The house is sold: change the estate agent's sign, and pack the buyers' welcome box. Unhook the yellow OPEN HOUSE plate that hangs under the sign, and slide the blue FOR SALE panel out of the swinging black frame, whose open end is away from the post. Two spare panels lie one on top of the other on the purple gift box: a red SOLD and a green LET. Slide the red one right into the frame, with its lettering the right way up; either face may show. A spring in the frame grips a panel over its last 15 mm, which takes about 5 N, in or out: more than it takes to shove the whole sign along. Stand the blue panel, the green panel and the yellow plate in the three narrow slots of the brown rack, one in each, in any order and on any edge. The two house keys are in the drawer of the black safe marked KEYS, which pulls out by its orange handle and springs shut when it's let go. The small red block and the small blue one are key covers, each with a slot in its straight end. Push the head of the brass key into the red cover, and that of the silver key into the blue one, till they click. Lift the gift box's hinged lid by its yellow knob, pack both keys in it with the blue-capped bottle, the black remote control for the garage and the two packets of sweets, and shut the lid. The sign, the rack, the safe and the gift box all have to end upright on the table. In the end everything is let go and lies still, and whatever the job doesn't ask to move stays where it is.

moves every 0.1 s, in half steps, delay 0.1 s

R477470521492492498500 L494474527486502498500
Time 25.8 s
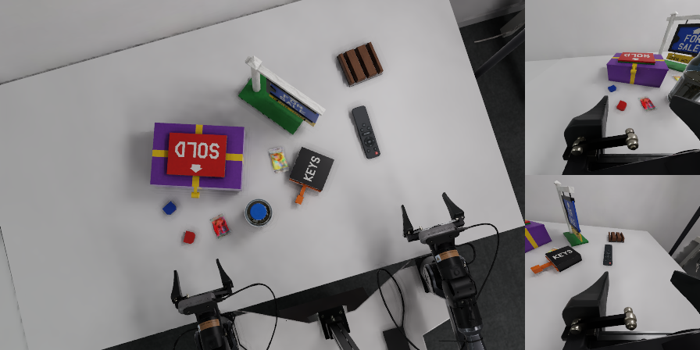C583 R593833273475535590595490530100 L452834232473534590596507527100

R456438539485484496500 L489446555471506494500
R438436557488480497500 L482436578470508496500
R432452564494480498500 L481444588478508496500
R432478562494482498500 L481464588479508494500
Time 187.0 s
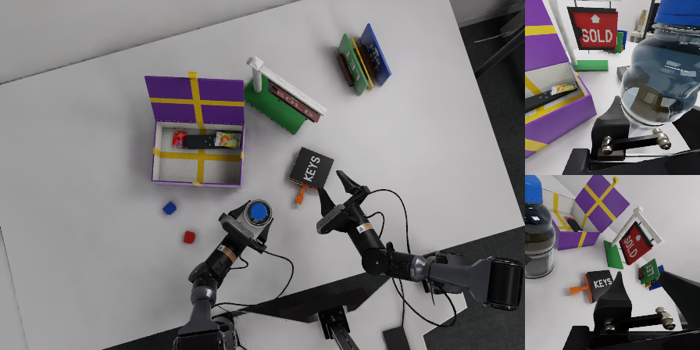C583 R533818284458539582561445558061 L491842265555544571579500439066

L462448508518492530490
L456460517523490536490
L451466517522490540490
L448468521521490541490
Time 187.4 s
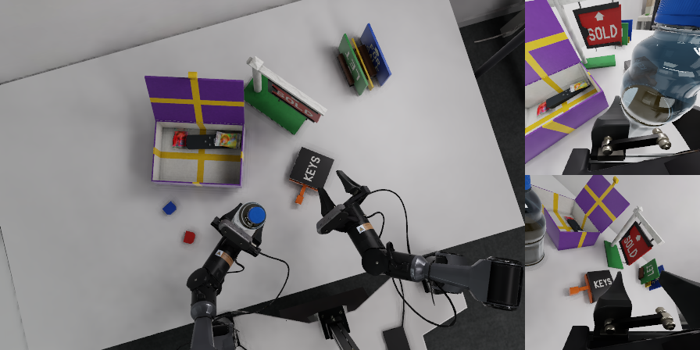C583 R533818284458539582561445558061 L484840265542551575579520443066

L450466521520490541490
L450464523518490540490
L450464523516490540490
L450462523511490541490
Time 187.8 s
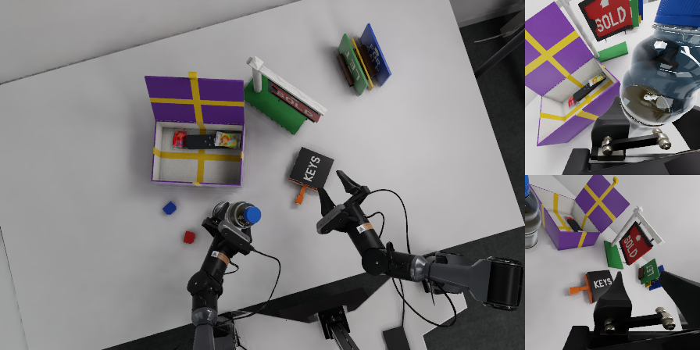C583 R533818284458539582561445558061 L475841266524558578574541447066

L450462523509492542490
L450462523504492543490
L448462523502494544490
L452460524498496543490
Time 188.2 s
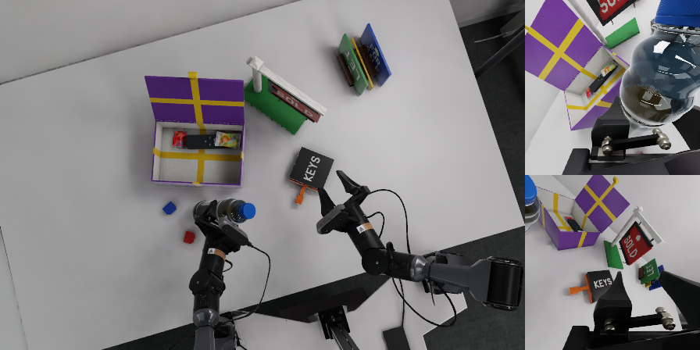C583 R533818284458539582561445558061 L466841268506564576563557447066

L456458523496498543490
L462458524493502540490
L464460523489506538490
L468462524483506537490
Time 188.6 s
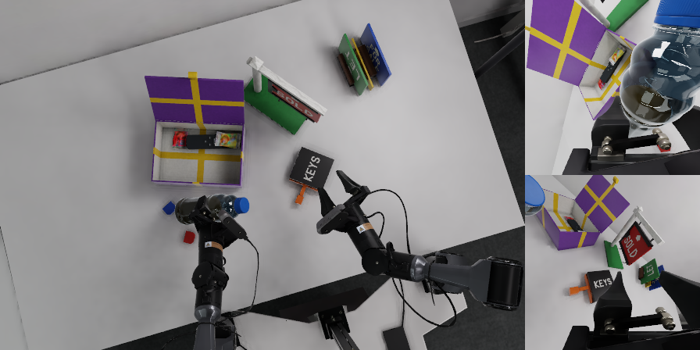C583 R533818284458539582561445558061 L458839270489569571547567442066

L471462527482506534490
L474458534481508536490
L474454538482510534490
L479454544480510534490
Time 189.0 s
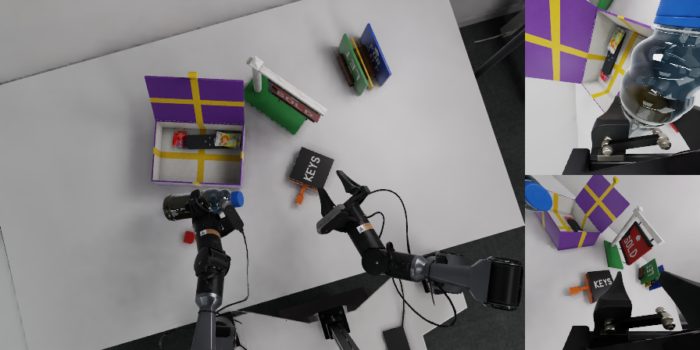C583 R533818284458539582561445558061 L453837273476576560531565430066

L481454546479512531490
L483456553477512531490
L481456559477514531490
L483464566473514528490
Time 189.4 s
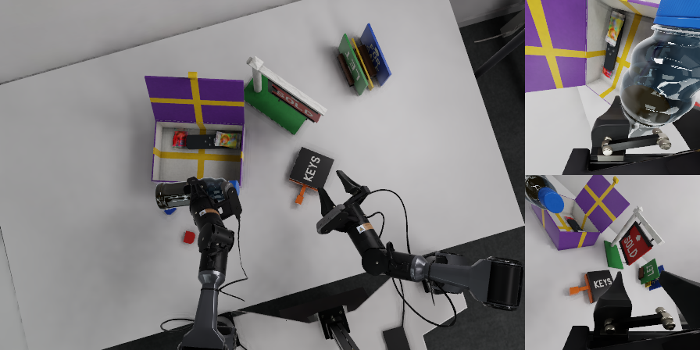C583 R533818284458539582561445558061 L449834281466581548515555418066

L484470570472514525490
L487482569471514521490
L491490562473512515490
L494492550478510510490
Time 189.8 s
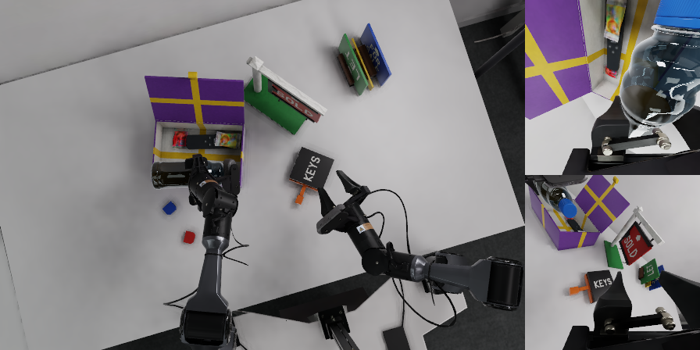C583 R533818284458539582561445558061 L447835292459584534503539408066

L495492540486508506490
L495490532490506506490
L495488526493506504490
L492486521495504503490
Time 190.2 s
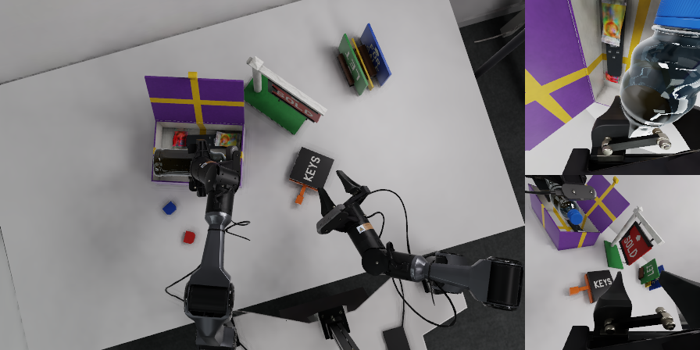C583 R533818284458539582561445558061 L447839298458587527498528404066

L493482519498502501490
L493480517498502501490
L493480517499502502490
L491480516499502502490
